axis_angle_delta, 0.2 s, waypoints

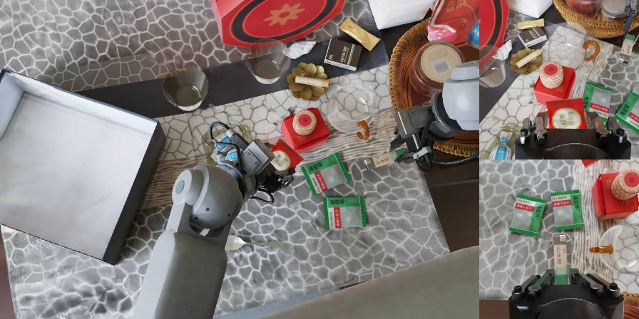R 313 -363 91, 0 17 -99, 100 -2 0, 19. L 374 -158 90, 25 -56 -79, -91 -41 0, 55. Camera 124 11 1200, 24 -8 -97, -31 -95 0

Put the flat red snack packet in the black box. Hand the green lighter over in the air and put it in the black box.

right position: -0.2 0.0 0.1; rotation: -0.24 0.85 -0.47 0.2; gripper: 0.6
left position: -0.1 0.1 0.0; rotation: 0.09 0.82 0.57 0.3; gripper: 4.2
